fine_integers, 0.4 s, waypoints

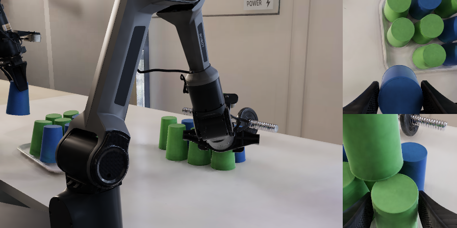R 429 -214 60, 78 45 -43, 50 -87 0, 49. L 168 241 182, 26 -6 -96, -21 -98 0, 45. Camera -298 -728 321, 71 67 -21, 68 -73 0
42897,-21359,6019,-23707,-6277,-14876,4906,16785,24107,18170,30690,-3245,4101,4550

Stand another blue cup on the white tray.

42872,-21353,6003,-23696,-6271,-14886,4472,18618,23614,12076,30702,-3285,4107,4083
